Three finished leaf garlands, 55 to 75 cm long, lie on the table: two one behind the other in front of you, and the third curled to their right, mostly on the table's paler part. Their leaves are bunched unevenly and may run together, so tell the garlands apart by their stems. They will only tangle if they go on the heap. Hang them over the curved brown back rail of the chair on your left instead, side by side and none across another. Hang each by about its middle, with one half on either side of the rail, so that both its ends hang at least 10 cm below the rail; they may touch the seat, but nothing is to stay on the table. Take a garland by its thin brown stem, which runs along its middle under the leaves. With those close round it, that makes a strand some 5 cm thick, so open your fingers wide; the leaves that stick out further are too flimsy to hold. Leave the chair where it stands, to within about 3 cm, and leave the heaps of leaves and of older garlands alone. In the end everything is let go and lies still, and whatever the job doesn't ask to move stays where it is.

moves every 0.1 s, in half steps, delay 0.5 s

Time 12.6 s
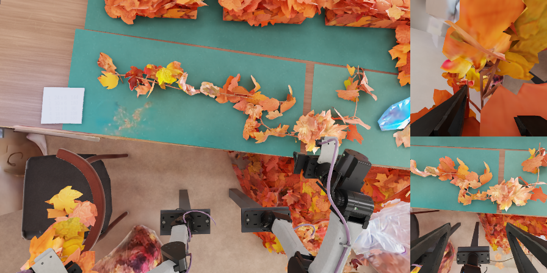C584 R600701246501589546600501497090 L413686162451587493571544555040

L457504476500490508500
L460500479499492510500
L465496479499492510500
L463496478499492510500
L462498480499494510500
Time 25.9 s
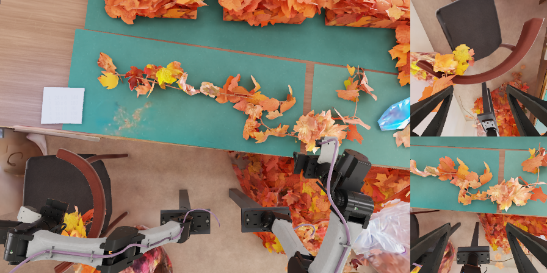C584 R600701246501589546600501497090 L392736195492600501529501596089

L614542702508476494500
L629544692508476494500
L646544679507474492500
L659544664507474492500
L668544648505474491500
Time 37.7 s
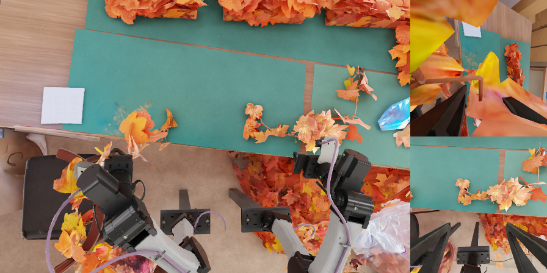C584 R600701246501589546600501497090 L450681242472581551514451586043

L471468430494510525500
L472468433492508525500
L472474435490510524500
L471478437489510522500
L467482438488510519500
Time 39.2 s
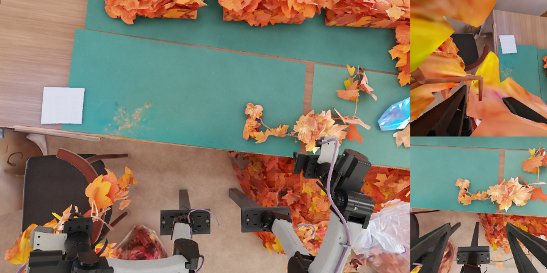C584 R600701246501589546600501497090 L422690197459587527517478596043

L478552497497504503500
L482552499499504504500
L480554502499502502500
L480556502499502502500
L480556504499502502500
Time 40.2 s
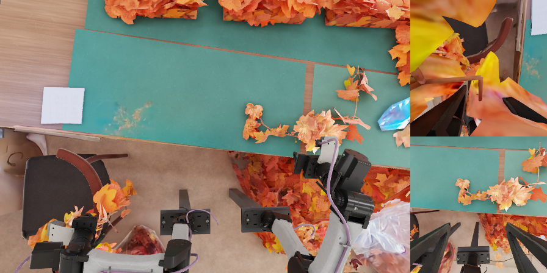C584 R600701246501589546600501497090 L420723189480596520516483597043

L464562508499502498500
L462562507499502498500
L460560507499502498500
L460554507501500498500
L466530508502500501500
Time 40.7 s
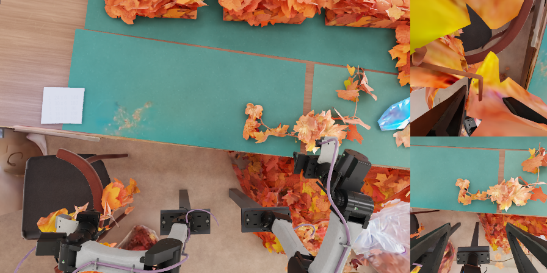C584 R600701246501589546600501497090 L418741189490598518514484598043

L466518508501502502500
L464508508
L462506507500502506500
L464504508500500506500
L464498508502500507500
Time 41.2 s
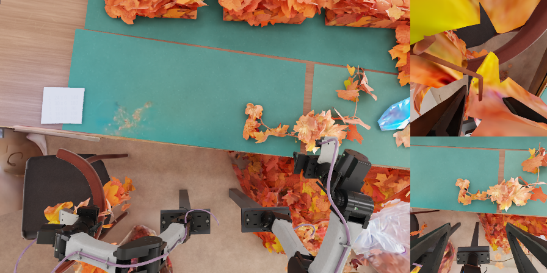C584 R600701246501589546600501497090 L415758189500599516513484598043

L468494509502500507500
L468490509502500507500
L470490510502500507500
L470490510502500507500
L472490508502500507500
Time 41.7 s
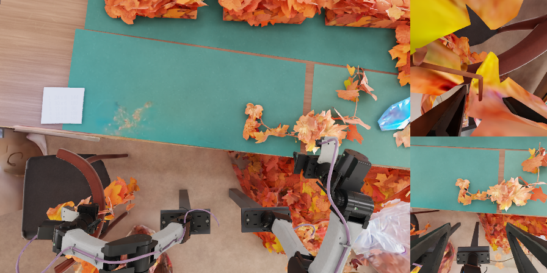C584 R600701246501589546600501497090 L413766189505599515512485598043

L472484508501500509500
L474480509503500509500
L474476509503500511500
L474476509503500511500
L474476509503500511500
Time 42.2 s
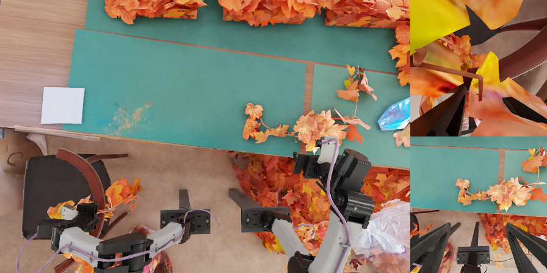C584 R600701246501589546600501497090 L411770189507599515512485598043

L477474508503500509500
L479476508501500509500
L483480507502500507500
L492486506
L495488503
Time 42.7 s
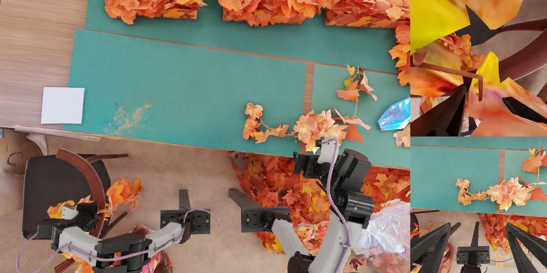C584 R600701246501589546600501497090 L411770189507599515512485598043

L497490503
L497490503
L497490503
L497490503
L498492501
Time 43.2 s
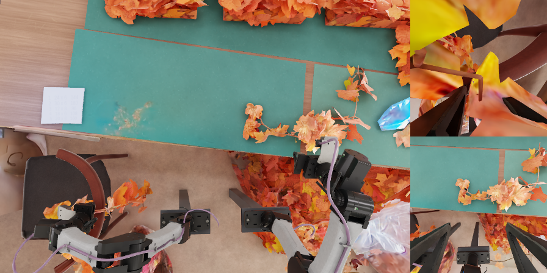C584 R600701246501589546600501497090 L408769189504599515512485598043

L498494501
hold
hold
hold
hold
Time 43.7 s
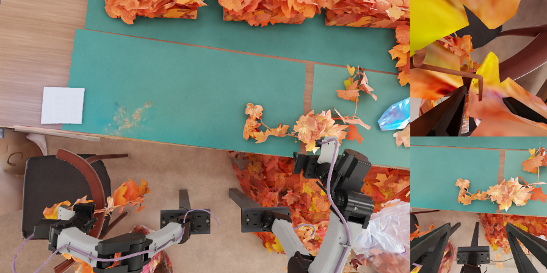C584 R600701246501589546600501497090 L408768189504599515512484598043

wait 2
L501466502500512500500
L502430507500524500500
L505398510500536500500
L513386512500542500500
L528390511498544493500
L539400510496546486500
L542440505495534482500
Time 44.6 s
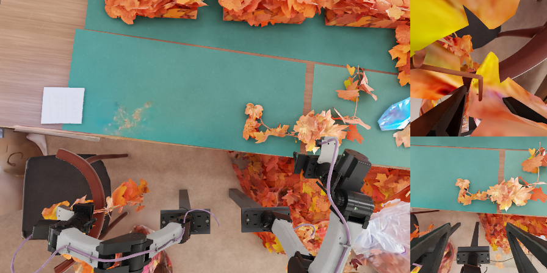C584 R600701246501589546600501497090 L408766189503599516513484598043

L542478498495524482500
L544514493496514480500
L536520492495508482500
L527520494496506484500
L525520495496506486500
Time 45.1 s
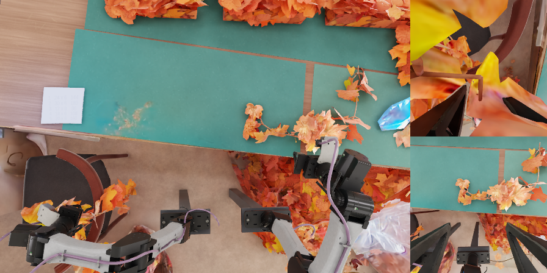C584 R600701246501589546600501497090 L403741193498599516536485592043

L519520493497504489500
L514520496497502491500
L507516496498500493500
L501512498
L501510498
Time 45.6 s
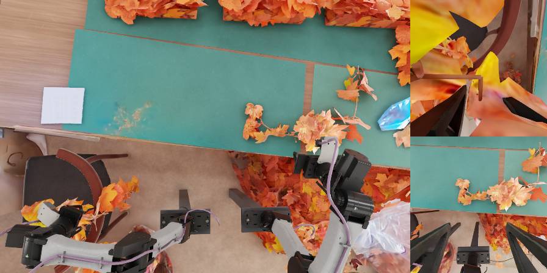C584 R600701246501589546600501497090 L406738193503599516541484590043

L498506499
hold
hold
hold
hold
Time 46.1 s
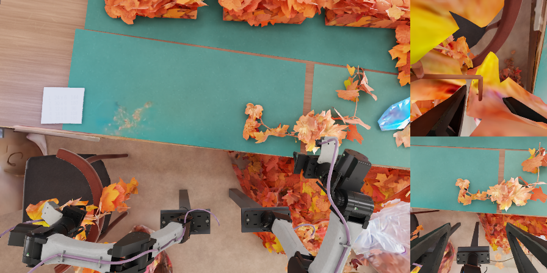C584 R600701246501589546600501497090 L408740192507599515542484589043

hold
L497528503
L498558508
L496566507
L490574512
L479570513501500509500
L481568513501500509500
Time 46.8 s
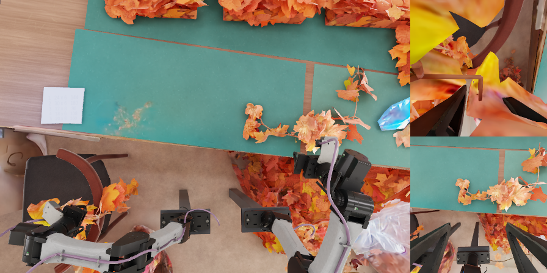C584 R600701246501589546600501497090 L409741192508599514542483589043

L482548511501498509500
L480540511501498509500
L481536509501498509500
L485538508500498506500
L489536507
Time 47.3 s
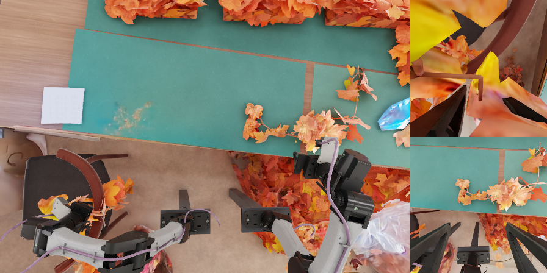C584 R600701246501589546600501497090 L411754193511598514542482589043

L489530507
L488524507
L488524507
L490524505
L492526506
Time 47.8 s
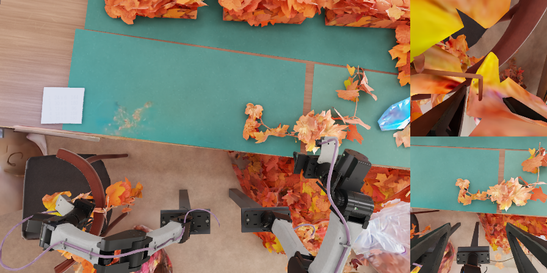C584 R600701246501589546600501497090 L410762194510598514542483589043

L491520503
L490514505
L488510505
L490508505
L491508503
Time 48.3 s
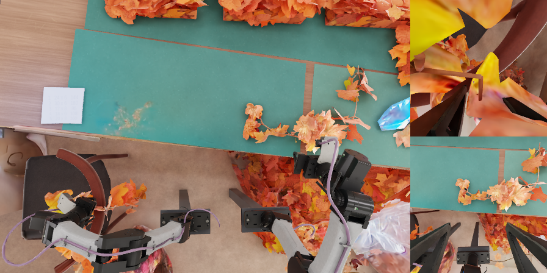C584 R600701246501589546600501497090 L409766194510599514542483589043

L491508503
L491506503
L493504502
L496502501
hold
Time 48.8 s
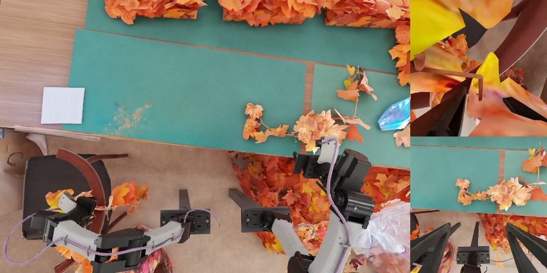C584 R600701246501589546600501497090 L409767195510599514542483589043

hold
hold
hold
hold
hold
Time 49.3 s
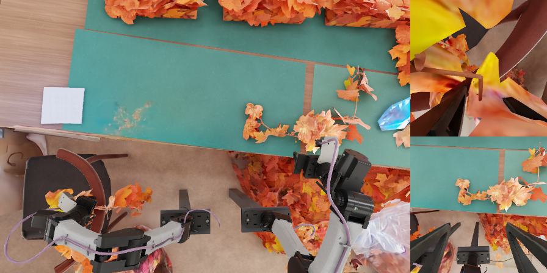C584 R600701246501589546600501497090 L409768195509599514542484589043

hold
hold
L500500500500500500540
L500500500500500500540
L502500499501500498529
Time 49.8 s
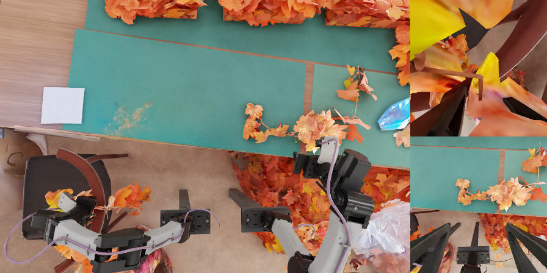C584 R600701246501589546600501497090 L409768195508599514542484589043

L506500500501500498508
L506500500
L508500500
L506498500
L504498499
L500456494
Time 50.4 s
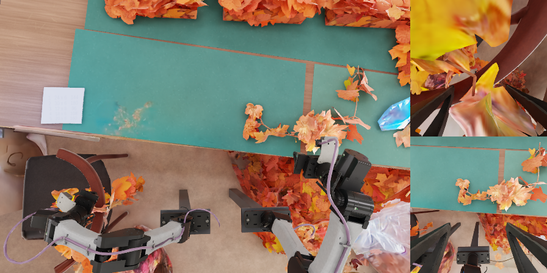C584 R600701246501589546600501497090 L407768195506599514542484589087

L499414489
L492376485
L487352481502502507500
L497342476503502505500
L505342476
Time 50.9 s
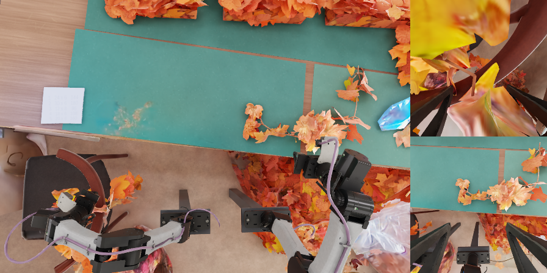C584 R600701246501589546600501497090 L408768195507599514542484589089

L514386483
L522434490
L529476494500502494500
L520482498
L509482499
